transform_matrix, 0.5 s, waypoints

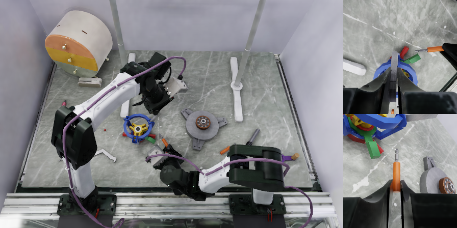R 197 23 68, 91 36 -22, 42 -69 58, 11. L 308 66 160, 16 -34 -93, -91 -41 0, 9. Camera -175 42 954, 51 -4 -86, -1 -100 4
right matrix: -0.061 0.421 0.905 0.197 0.620 -0.694 0.365 0.023 0.782 0.584 -0.219 0.068; gripper: 0.011
left matrix: 0.383 -0.910 0.156 0.308 -0.843 -0.414 -0.345 0.066 0.378 0.001 -0.926 0.160; gripper: 0.009

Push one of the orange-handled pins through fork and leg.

right matrix: -0.061 0.421 0.905 0.197 0.621 -0.694 0.364 0.022 0.782 0.584 -0.219 0.068; gripper: 0.000
left matrix: 0.404 -0.902 0.151 0.310 -0.841 -0.431 -0.328 0.069 0.361 0.005 -0.933 0.154; gripper: 0.000
